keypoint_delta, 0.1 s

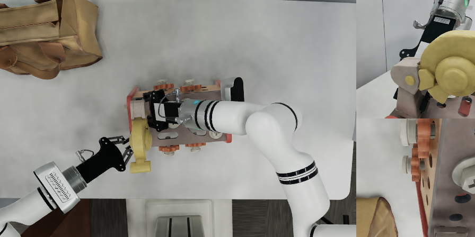R -80 679 -66, -71 70 -1, 11 9 -99, 37. L -111 688 -144, 76 46 46, 52 0 -85, 9. Camera 858, 0 99 -13, 100 0 0

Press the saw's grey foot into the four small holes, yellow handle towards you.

R500505499503502496503501505 L499501500497502504502502496
